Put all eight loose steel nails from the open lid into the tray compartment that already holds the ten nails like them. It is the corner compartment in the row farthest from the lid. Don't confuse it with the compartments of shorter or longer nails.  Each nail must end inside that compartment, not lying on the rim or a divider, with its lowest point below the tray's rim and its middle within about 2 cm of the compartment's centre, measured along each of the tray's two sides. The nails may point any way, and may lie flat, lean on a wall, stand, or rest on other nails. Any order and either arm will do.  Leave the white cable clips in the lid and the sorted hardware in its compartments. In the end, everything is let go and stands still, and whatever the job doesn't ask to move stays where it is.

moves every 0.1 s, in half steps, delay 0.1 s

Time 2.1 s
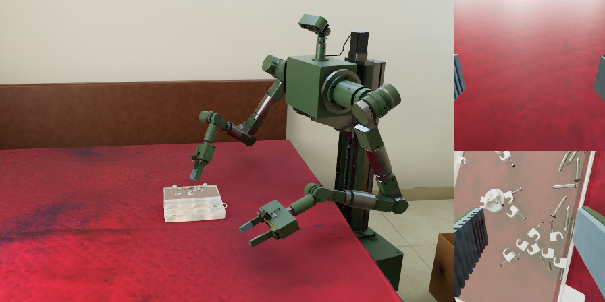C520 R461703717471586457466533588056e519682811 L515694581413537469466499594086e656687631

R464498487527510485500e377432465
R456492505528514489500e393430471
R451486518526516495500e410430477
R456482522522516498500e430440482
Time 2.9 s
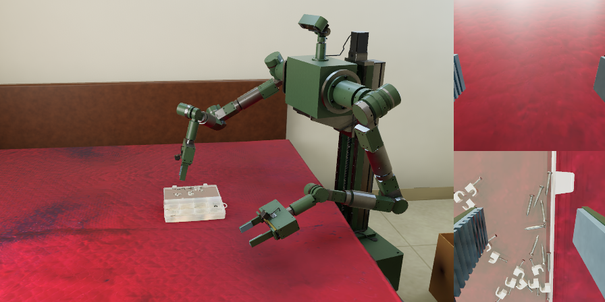C520 R448700719477596488485509598056e488662802 L515694581413537469466499594086e656687631

hold
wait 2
R496506500500506496500e498498495
R485520501500524483500e496496482
R477536500498542471500e493492467
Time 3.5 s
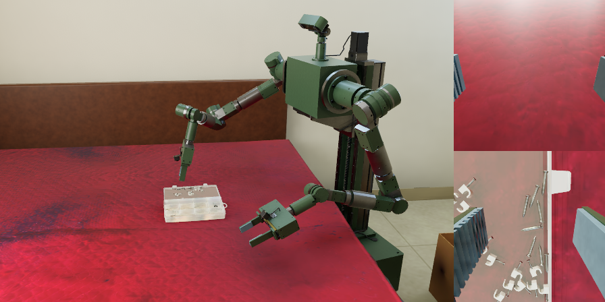C520 R447703720482598490494509599056e487661800 L515694581413537469466499594086e656687631

R477542498497548467500e492490465
R484538498499544470500e494490466
R492524499501530479500e496492475
R498508499501510492500e498496489
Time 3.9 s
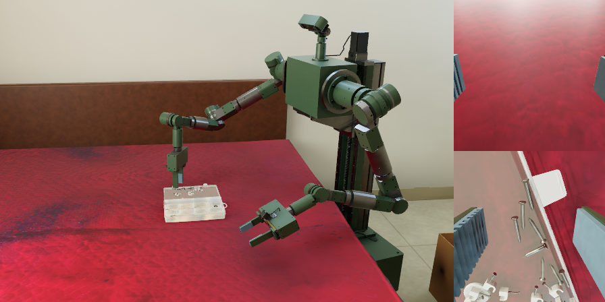C520 R443711721500600493527507596056e486660795 L515694581413537469466499594086e656687631

hold
hold
hold
hold
R499504497500500500460
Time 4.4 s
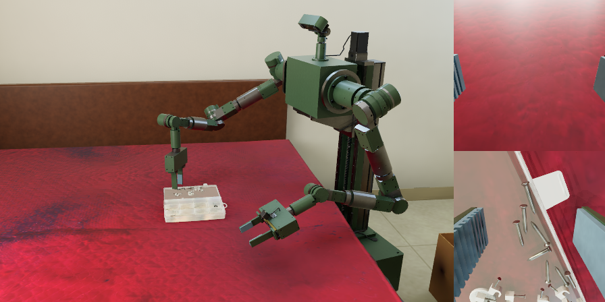C520 R443711720501600492528507596056e486659794 L515694581413537469466499594086e656687631

R497506497500500500460
R497504497500500500461
R498504495500500500481
R499506497
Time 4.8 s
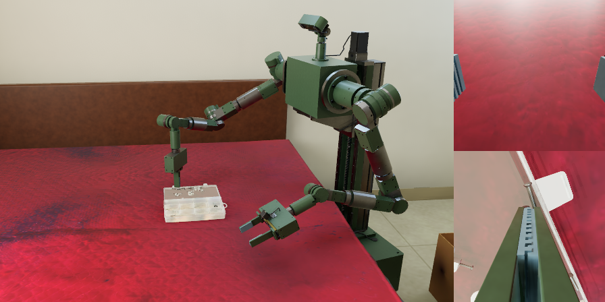C520 R443712719501600492528507596000e486659793 L515694581413537469466499594086e656687631

R500506500
R500504500e512510492
R501504498e512512490
R503506499
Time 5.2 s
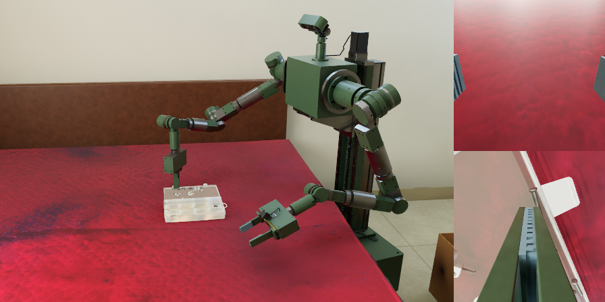C520 R442713719501600492528508596000e487660792 L515694581413537469466499594086e656687631

R500506500
R500506500
R500506500
R500504500
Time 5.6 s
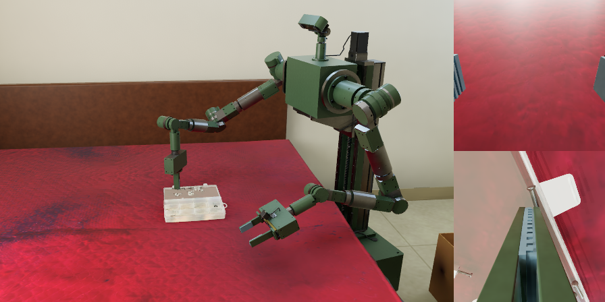C520 R442714719501600492528508596000e487661791 L515694581413537469466499594086e656687631

R500500500
hold
R500500500
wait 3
R500500494
R499500485
R500500489
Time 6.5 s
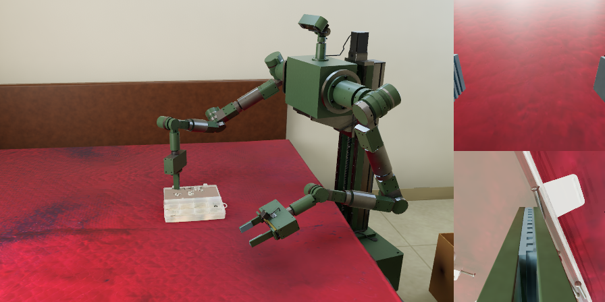C520 R442714718501600492528507596000e487661791 L515694581413537469466499594086e656687631

R502500490
R500500487
R500498489e507504481
R501498492e510506485
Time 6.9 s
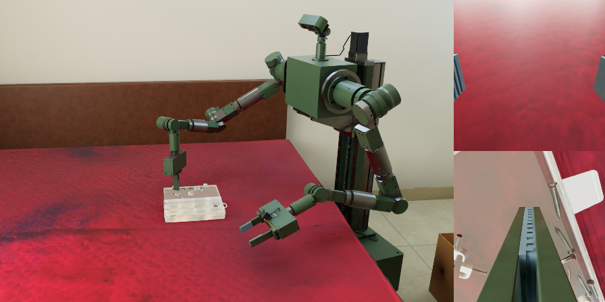C520 R442713715500600492528508596000e487660788 L515694581413537469466499594086e656687631

R501500492
R499492497
R500484500
R500490500499474502500
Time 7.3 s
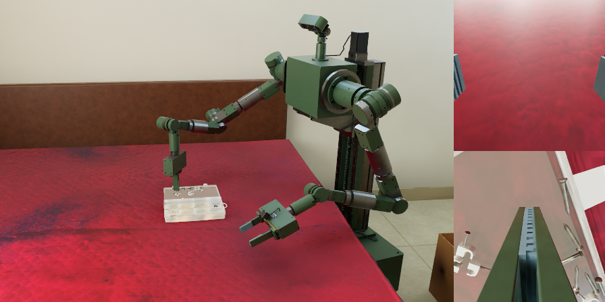C520 R442713715501600492528507596000e488660787 L515694581413537469466499594086e656687631

R499496502499450504500
R499500502500446504500
R498500499500446504500e497496501
R502498501499472502536e505504498
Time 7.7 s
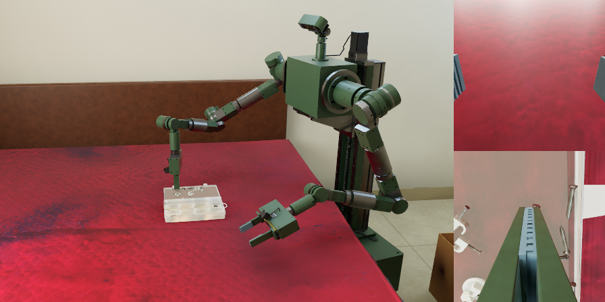C520 R443712715501600493486508599000e487659788 L515694581413537469466499594086e656687631

R506498500500496500536
R506498500500500500524
R506498500
R506498500
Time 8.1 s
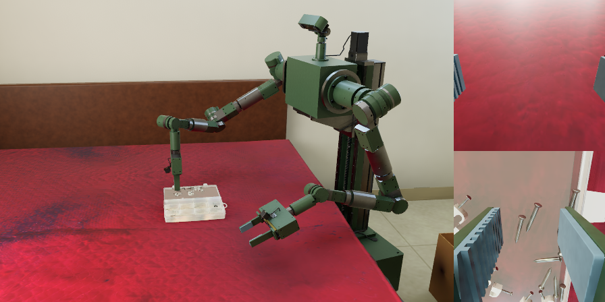C520 R444711715501600492484508598036e487660788 L515694581413537469466499594086e656687631

R506498500
R506498500
R506498500
R504498500e511510493
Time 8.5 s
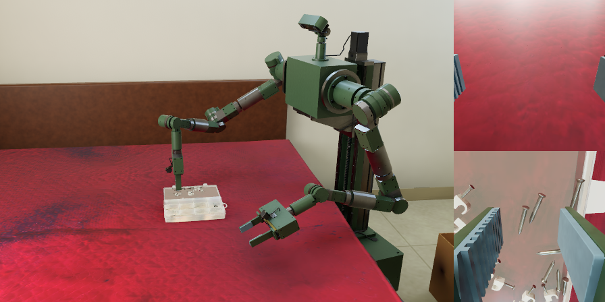C520 R445711715501600492484508598036e488660788 L515694581413537469466499594086e656687631

R502498501500500500510e512510492
R504498500500500500510
hold
hold
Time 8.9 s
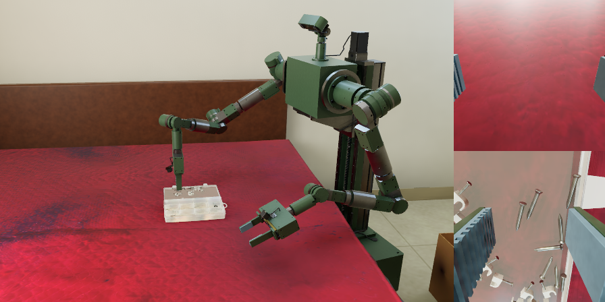C520 R445711715501600492484508598046e489661787 L515694581413537469466499594086e656687631

hold
hold
R498504499500496500478
R497510497500492500478
R499510497500496500493
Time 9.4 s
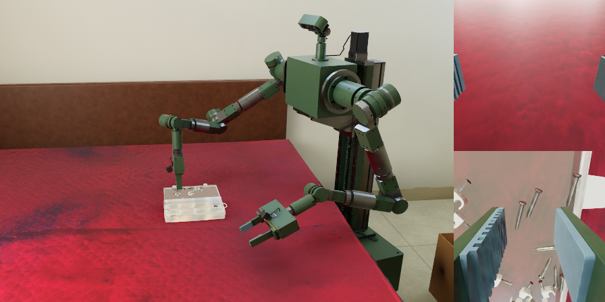C520 R445712715501600492482508598024e489662787 L515694581413537469466499594086e656687631

R501508498
R501510498
R500512500
R500512500
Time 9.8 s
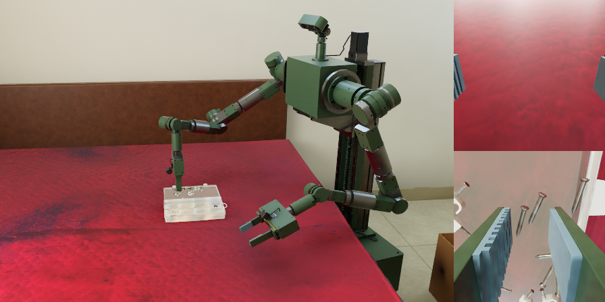C520 R445713715501600492482508598024e489662787 L515694581413537469466499594086e656687631

R500510500
R500504500500500500476
R500502500500500500476e508506495
R499500497500500500493e508506495
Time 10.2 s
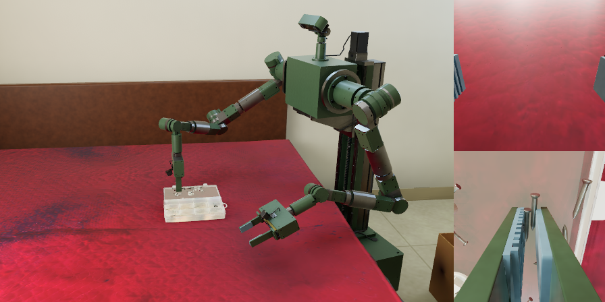C520 R445715715501600492482508598006e490662787 L515694581413537469466499594086e656687631

R501500498500500500495
R500500500499500502495
R500500500499500502495
R500488500
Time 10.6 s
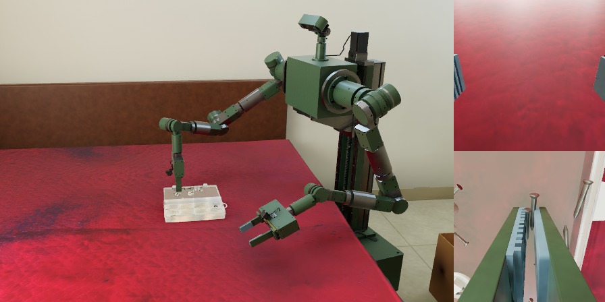C520 R445714715500600492481508598006e490663786 L515694581413537469466499594086e656687631

R499476502
R509450503
R518424503
R520416503
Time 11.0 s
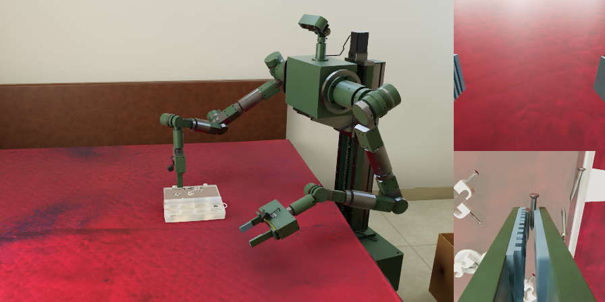C520 R448705715500600492481508598006e489661786 L515694581413537469466499594086e656687631

R519416505
R512454502
R502490501
hold
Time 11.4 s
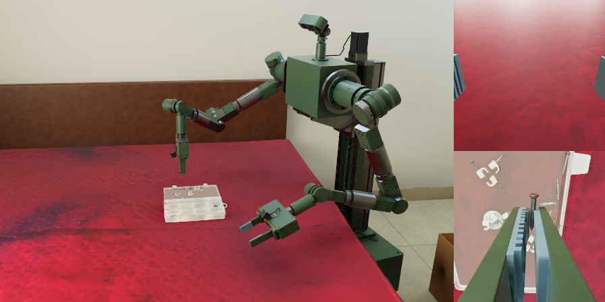C520 R450693715500600492481508598006e487658785 L515694581413537469466499594086e656687631

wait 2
R497502480498500499495e500496487
R491512428492502504495e502490456
R486522367488504508495e508482422
R486528326487504512495e515472392
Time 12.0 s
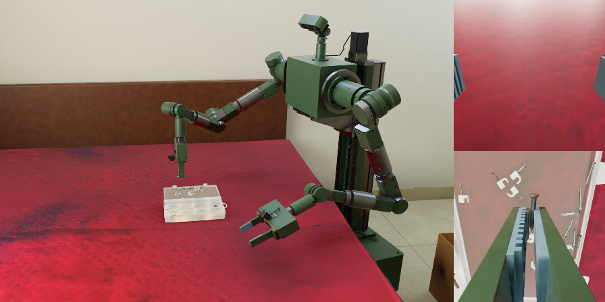C520 R448697701498599487483512598006e488656776 L515694581413537469466499594086e656687631

R493526307486502516495e523466381
R505524310485502518495e531462381
R509518333487502519495e534462397
R511512372491500518495e533468418
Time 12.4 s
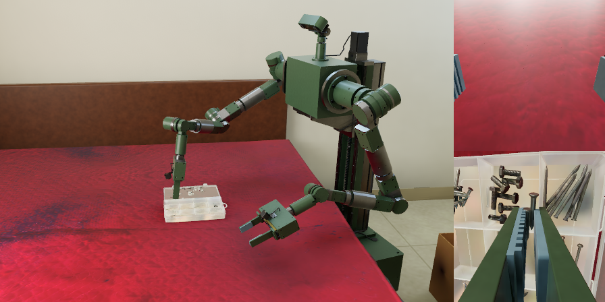C520 R448703662485596477484521596006e493650755 L515694581413537469466499594086e656687631

R509504424494498511495e523480451
R507498470e509492482
R502500494
hold
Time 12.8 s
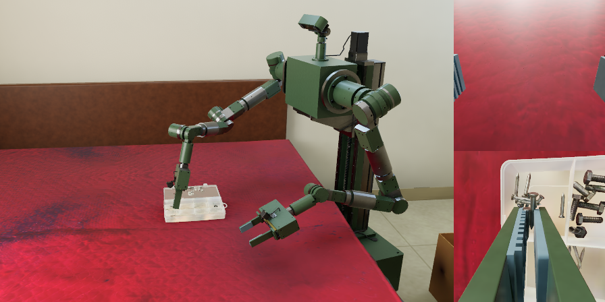C520 R449704652480595475482522596005e496646746 L515694581413537469466499594086e656687631

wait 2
R495510496
R490520492
R491516495
R497516497
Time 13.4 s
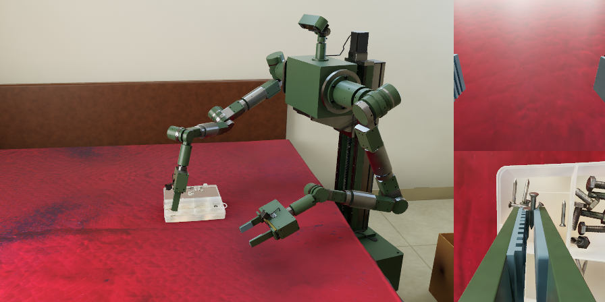C520 R447707651480595475482522596005e497646745 L515694581413537469466499594086e656687631

R500522500
R502524501
R500526500e518512492
R500514500500500500514e515508493
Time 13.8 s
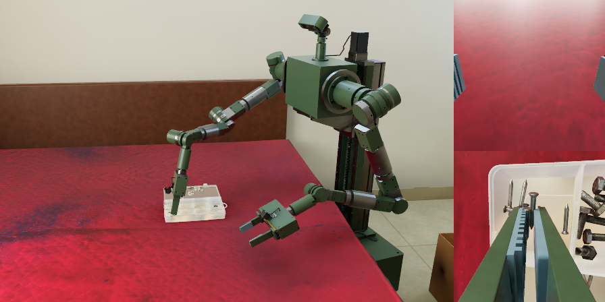C520 R447711651480595475482522596005e498647745 L515694581413537469466499594086e656687631

R503504499500500500507
hold
hold
hold
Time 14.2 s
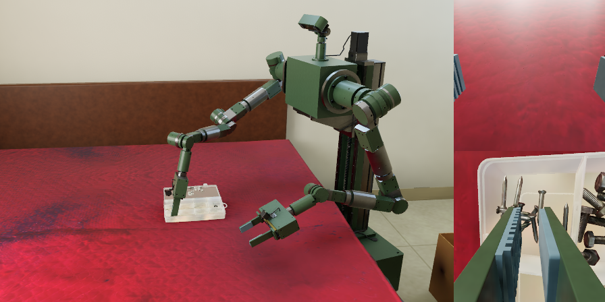C520 R447712651480595475482522596012e500648744 L515694581413537469466499594086e656687631

hold
hold
R500472500
R500444500
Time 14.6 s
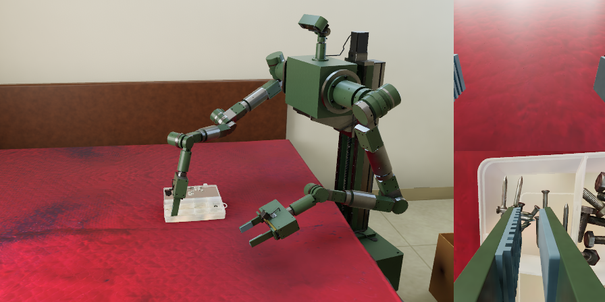C520 R447710651480595475481521596012e499647744 L515694581413537469466499594086e656687631

R498444499502484505517
R500454500507470509517
R499458502507466509521
R498456499507466509517
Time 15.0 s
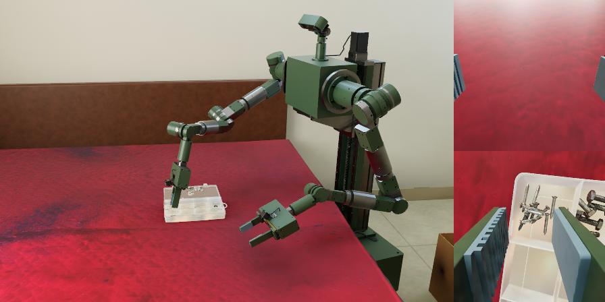C520 R448698650480594474463517591041e497644744 L515694581413537469466499594086e656687631

R497476501510456512500e498492495
R500494500511442515500e503500499
R502500501511440515500
R500500500513442516500
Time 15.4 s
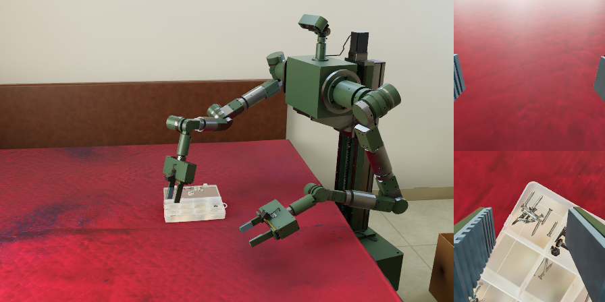C520 R448695650480594474428504569046e495643744 L515694581413537469466499594086e656687631

R497500501507468509500
hold
hold
hold
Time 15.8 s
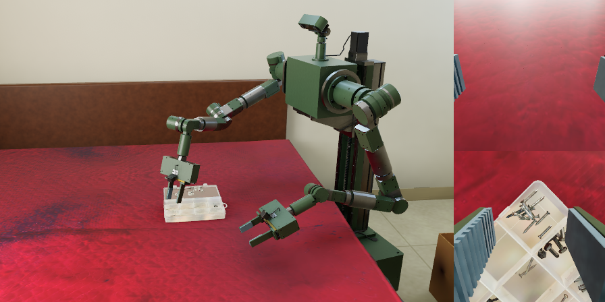C520 R448695651480595474419499558046e493643747 L515694581413537469466499594086e656687631

hold
R498506516503498499500e496506511
R490518560506488496500e484522543
R485532616511476493500e473544584
R486546663516468491500e469556619
R499552692519460490500e474560640
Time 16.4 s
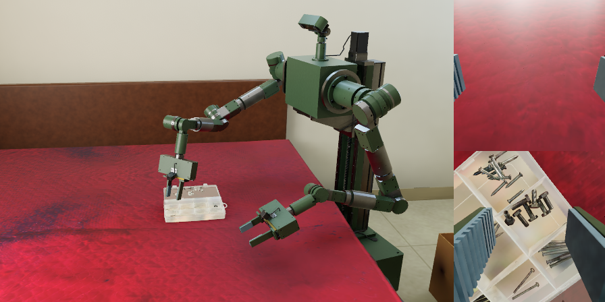C520 R445701673488597478410498543046e490650762 L515694581413537469466499594086e656687631

R514550704519458490500e485558648
R526544693519460490500e496548642
R530534659516468491500e504532615
R520520601511482493500e505518572
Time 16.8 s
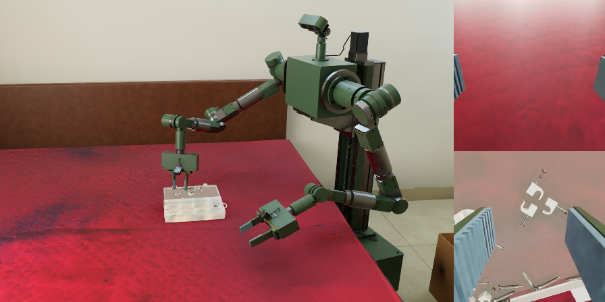C520 R450709712499599490401501514046e487660787 L515694581413537469466499594086e656687631

R509508540503492497500e502506529
R502500507
hold
hold
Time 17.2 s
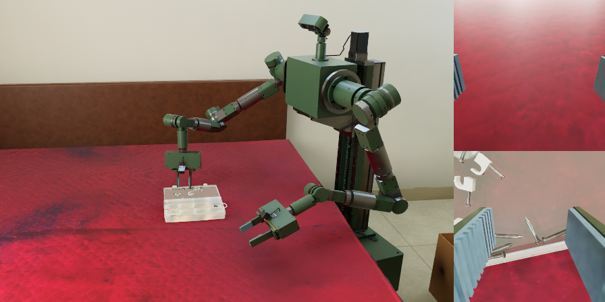C520 R451711717501600492401502510046e488661794 L515694581413537469466499594086e656687631

hold
R498506499500500500470
R497510501500500500470
R499510502500500500486
R500510500
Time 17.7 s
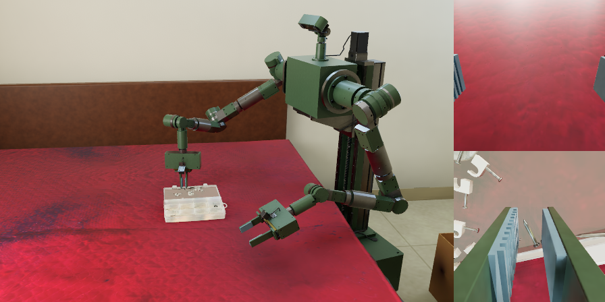C520 R451712717501600491401502510016e488662794 L515694581413537469466499594086e656687631

R501512498
R501512498
R500510500
R500510500e511510493
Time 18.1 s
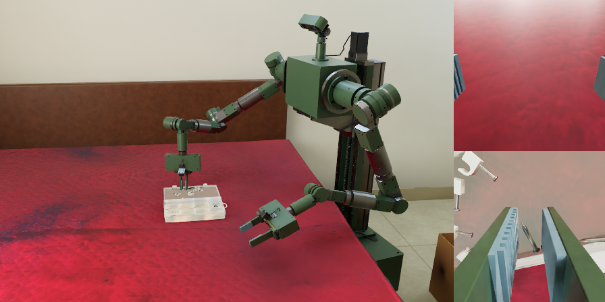C520 R451714717501600491401502510016e489663794 L515694581413537469466499594086e656687631

R500506500500500500485e510510491
R503502499500500500485
hold
hold
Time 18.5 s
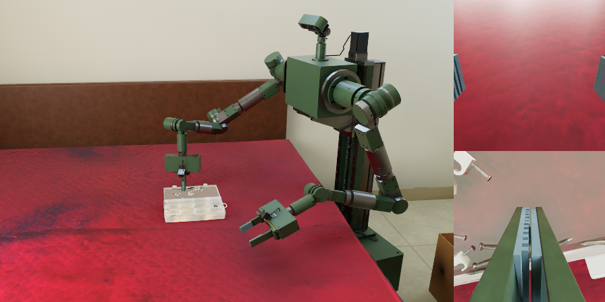C520 R450715717500600491401501510002e490663793 L515694581413537469466499594086e656687631

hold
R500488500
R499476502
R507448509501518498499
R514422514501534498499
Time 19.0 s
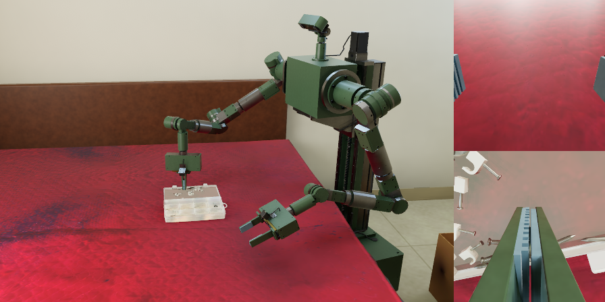C520 R452709718501600492401503515002e489663793 L515694581413537469466499594086e656687631

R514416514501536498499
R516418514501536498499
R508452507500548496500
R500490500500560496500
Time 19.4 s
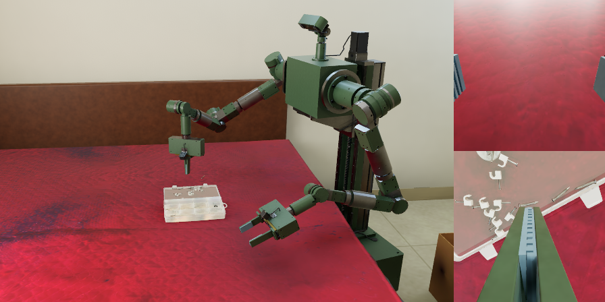C520 R454693720501600491412505547000e488662791 L515694581413537469466499594086e656687631

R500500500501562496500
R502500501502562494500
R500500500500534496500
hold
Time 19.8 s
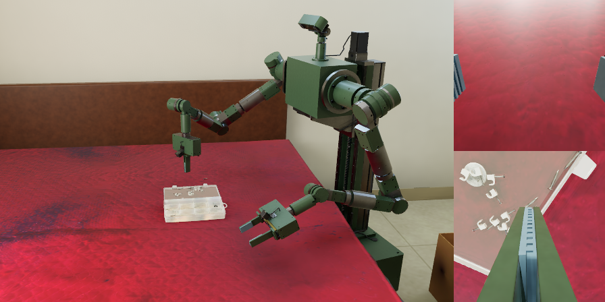C520 R455694720501600492437507577000e491663788 L515694581413537469466499594086e656687631

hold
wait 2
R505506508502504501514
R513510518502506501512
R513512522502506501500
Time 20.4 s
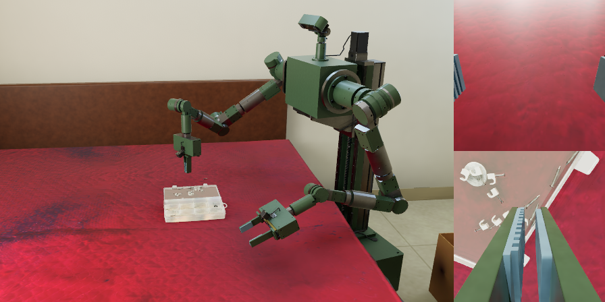C520 R456695722501600492438507578013e492665789 L515694581413537469466499594086e656687631

R513514522502508501500
R513514522503508499500e501506530
R513514522503506499500e498502533
R507508515
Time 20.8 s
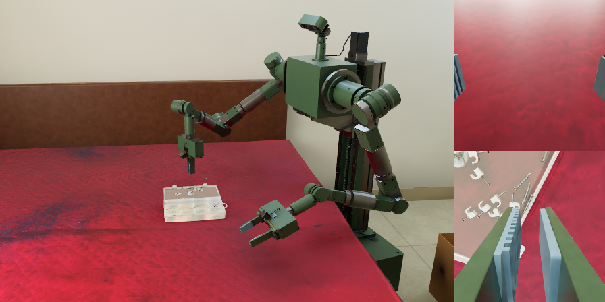C520 R459697727501600494443505582012e494667793 L515694581413537469466499594086e656687631

R510508514500506500511
R512512519500508500511
R513514522502508501500
R514512520502508501500e500500530
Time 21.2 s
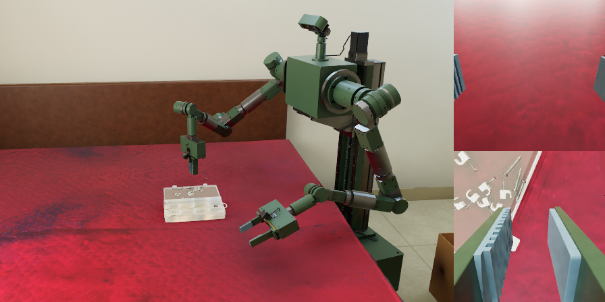C520 R461700730500600494446505584023e495668798 L515694581413537469466499594086e656687631

R513512522503506499500e496498535
R512512524503506499500
R508508514
R510510514502504501511
